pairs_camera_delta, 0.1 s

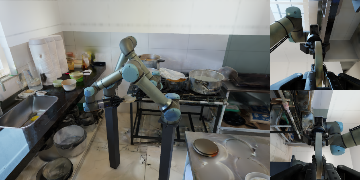R -102 83 1511, 92 -17 34, 0 -89 -45, 12. L -12 58 1552, -80 32 -51, 5 88 47, 15. Camera 947, 0 -89 -45

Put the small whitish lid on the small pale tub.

R: position x=+0 y=+0 z=+0 rotation rx=+0.0 ry=+0.0 rz=+0.1 grip=-12 | L: position x=+0 y=+0 z=+0 grip=-15
